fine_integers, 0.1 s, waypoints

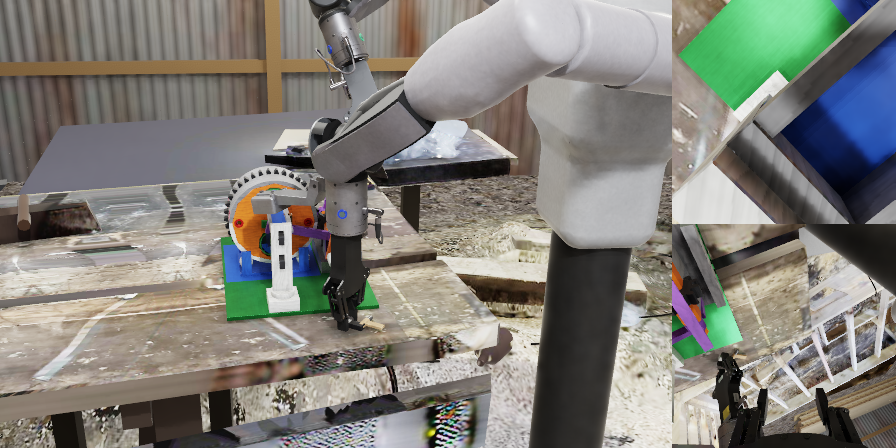R 340 -14 219, -32 45 -84, -94 0 35, 45. L 411 163 10, -2 -1 -100, -58 -82 2, 23. Camera 489 1137 531, -6 -93 -36, -100 6 0
33995,-1361,21933,-19953,21653,8711,4472,41085,16270,1032,29816,-9517,-208,2270

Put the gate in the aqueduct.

34000,-1349,21928,-19960,21659,8704,4604,40907,16313,790,29833,-9487,-306,0
